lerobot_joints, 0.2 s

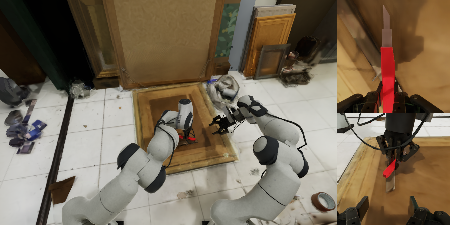R joints -44 48 31 -86 24 99 -129, 602 -339 152, -17 80 -57, 98 21 0, 71. L joints -56 54 28 -71 -38 116 -95, 571 -170 88, -11 -13 -99, 96 -25 -7, 19. Camera -44 -19 1165, 62 -1 -79, 0 -100 1
{"right_j1.pos": -44.3, "right_j2.pos": 48.3, "right_j3.pos": 30.8, "right_j4.pos": -86.1, "right_j5.pos": 23.7, "right_j6.pos": 98.7, "right_j7.pos": -128.9, "right_grip.pos": 80, "left_j1.pos": -56.0, "left_j2.pos": 54.4, "left_j3.pos": 28.5, "left_j4.pos": -71.2, "left_j5.pos": -38.1, "left_j6.pos": 116.5, "left_j7.pos": -94.8, "left_grip.pos": 22}

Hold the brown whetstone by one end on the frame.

{"right_j1.pos": -43.8, "right_j2.pos": 48.2, "right_j3.pos": 30.4, "right_j4.pos": -85.5, "right_j5.pos": 23.3, "right_j6.pos": 97.7, "right_j7.pos": -128.8, "right_grip.pos": 80, "left_j1.pos": -57.5, "left_j2.pos": 54.0, "left_j3.pos": 31.2, "left_j4.pos": -74.1, "left_j5.pos": -37.5, "left_j6.pos": 120.8, "left_j7.pos": -106.8, "left_grip.pos": 0}
